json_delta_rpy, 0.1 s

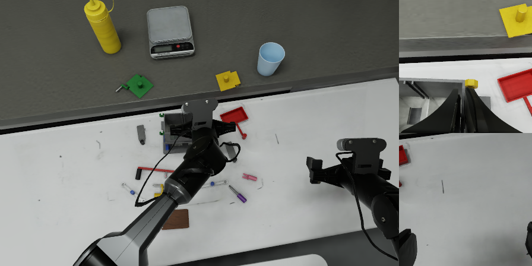R 286 -336 199, 60 -9 -80, -14 -99 1, 98. L 462 -47 162, 71 -6 -70, -8 -100 0, 3. Camera 161 1 794, 38 -5 -92, -14 -99 0

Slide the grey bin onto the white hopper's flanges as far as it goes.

{"left": {"position": {"x": 0.4, "y": -0.2, "z": 0.0}, "grip": 0.00}}
